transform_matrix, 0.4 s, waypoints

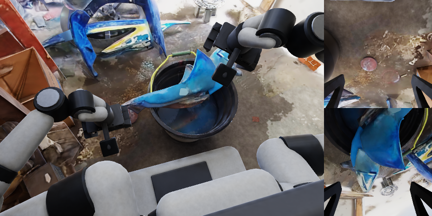R 361 -179 493, 34 1 -94, 62 75 23, 90. L 311 179 318, -1 -1 -100, -1 100 -1, 89. Camera 35 91 971, 42 -12 -90, -28 -96 0
right matrix: -0.706 0.621 0.340 0.361 0.663 0.748 0.010 -0.179 -0.248 0.232 -0.940 0.493; gripper: 0.090
left matrix: -1.000 -0.006 -0.007 0.311 -0.006 1.000 -0.009 0.179 0.008 -0.009 -1.000 0.318; gripper: 0.089

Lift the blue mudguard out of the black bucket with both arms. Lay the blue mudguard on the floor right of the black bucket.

right matrix: -0.671 0.709 0.217 0.378 0.731 0.682 0.028 -0.173 -0.128 0.177 -0.976 0.488; gripper: 0.070
left matrix: -0.986 0.168 0.004 0.330 0.168 0.986 0.024 0.169 0.000 0.025 -1.000 0.320
